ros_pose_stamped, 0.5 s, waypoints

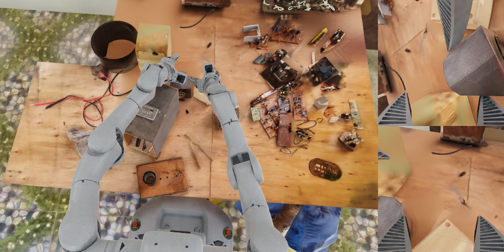R 803 -47 95, 67 17 -72, 28 -96 4, 118. L 812 96 124, 58 -11 -80, -76 29 -59, 118. Camera 31 -29 1407, 36 2 -93, 8 -100 1
right_pose: {position: {x: 0.8029, y: -0.0474, z: 0.0949}, orientation: {x: -0.917, y: -0.139, z: -0.371, w: 0.037}}
right_gripper: {position: 0.1182}
left_pose: {position: {x: 0.8121, y: 0.0960, z: 0.1237}, orientation: {x: -0.553, y: 0.772, z: -0.226, w: 0.215}}
left_gripper: {position: 0.1179}

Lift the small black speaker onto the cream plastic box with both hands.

right_pose: {position: {x: 0.7988, y: -0.0344, z: 0.0993}, orientation: {x: -0.918, y: -0.137, z: -0.370, w: 0.043}}
right_gripper: {position: 0.1200}
left_pose: {position: {x: 0.8124, y: 0.0840, z: 0.1324}, orientation: {x: -0.550, y: 0.774, z: -0.230, w: 0.214}}
left_gripper: {position: 0.1197}
